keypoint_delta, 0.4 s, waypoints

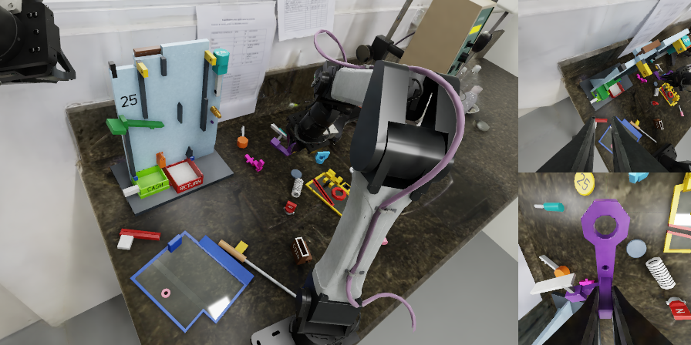R 191 500 547, -14 95 26, 56 30 -77, 12. L -221 256 358, 20 78 60, 95 -30 8, 17. Camera 597, 15 74 66, 98 -20 0

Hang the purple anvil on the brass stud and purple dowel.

R503476463502475546498472577 L500500500496501500504498500
